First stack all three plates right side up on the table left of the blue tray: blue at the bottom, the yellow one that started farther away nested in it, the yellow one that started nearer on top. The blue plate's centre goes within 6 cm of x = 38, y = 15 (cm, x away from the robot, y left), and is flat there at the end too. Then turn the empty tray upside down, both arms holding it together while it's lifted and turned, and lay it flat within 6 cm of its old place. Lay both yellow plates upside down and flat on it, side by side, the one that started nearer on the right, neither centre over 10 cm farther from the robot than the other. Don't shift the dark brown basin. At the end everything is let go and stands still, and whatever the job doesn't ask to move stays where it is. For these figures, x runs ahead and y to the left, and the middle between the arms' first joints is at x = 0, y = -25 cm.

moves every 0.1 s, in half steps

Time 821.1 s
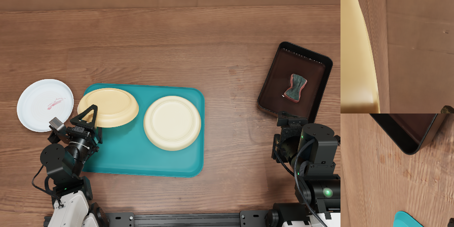C570 R570683310497565576502576435070 L447691320528520594499402522054

L494554460477510519500
L496556466479510521500
L495556474479510523500
L495558478475508523500
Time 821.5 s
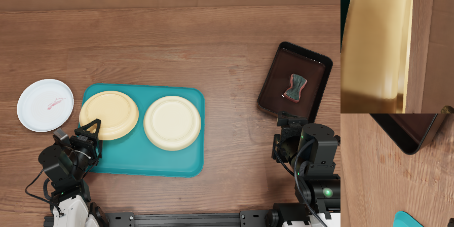C570 R570683310497565576502576435070 L447704313529541587506409541054

L489542479475506521500
L481522483477504521500
L473488486489502521500
L467466490499502522500
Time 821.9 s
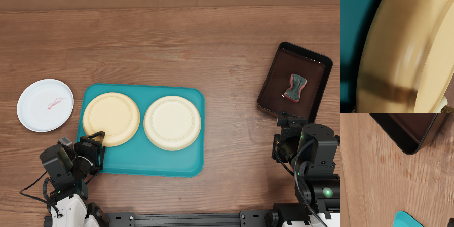C570 R570683310497565576502576435070 L447713306529559576511420558054

L467456484503502518500
L469448480505504516500
L475416489509506515500
L482390497513508513500
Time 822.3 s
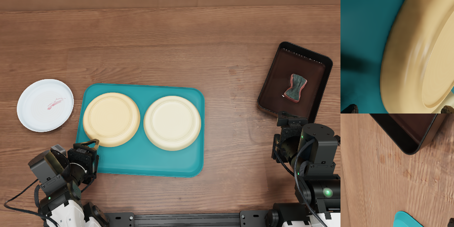C570 R570683310497565576502576435070 L443708299525565571513425565054

L485362509509508515500
L489350511503508514500
L489368515501506514500
L489400513497502514500
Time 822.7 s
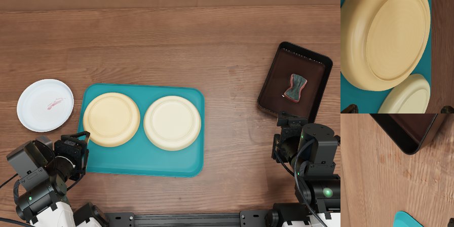C570 R570683310497565576502576435070 L442688300524568570518426565054

L494444508497502510500
L494466508502500506500
L494478506
L498480504
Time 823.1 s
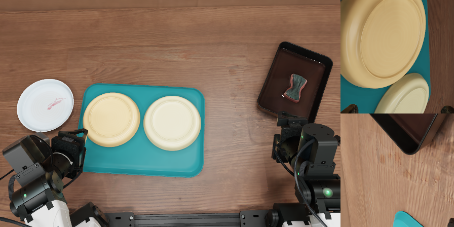C570 R570683310497565576502576435070 L441685300523569568520428567054

L498478504
L498478504
L498482504
L498488504
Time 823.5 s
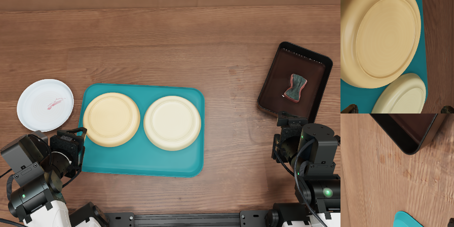C570 R570683310497565576502576435070 L441683300522569569520427566054

L500494502
L500496500
hold
hold
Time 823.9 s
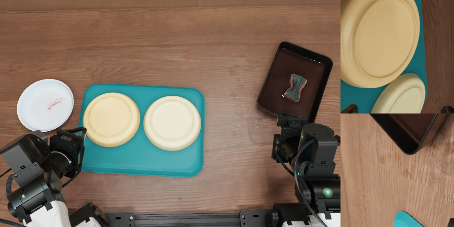C570 R570683310497565576502576435070 L441683300522569569521427565054

hold
hold
hold
hold
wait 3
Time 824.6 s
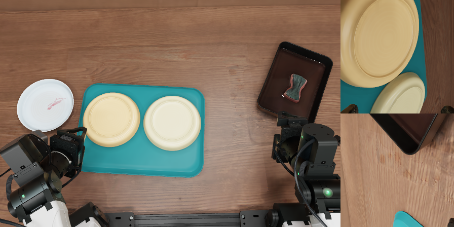C570 R570683310497565576502576435070 L441683300523568569521427565054

hold
hold
hold
hold
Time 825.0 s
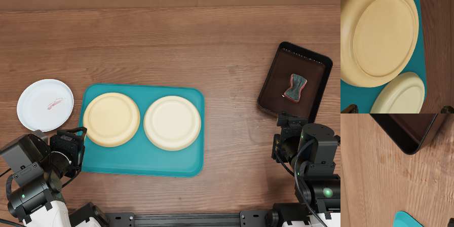C570 R570683310497565576502576435070 L441683300523568569521427565054

hold
hold
hold
hold
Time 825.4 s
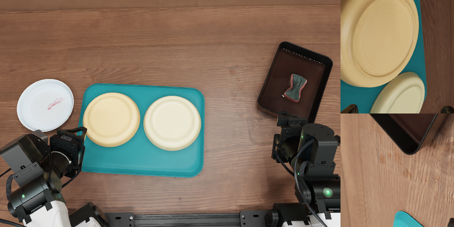C570 R570683310497565576502576435070 L441683300523568569521427565054

done
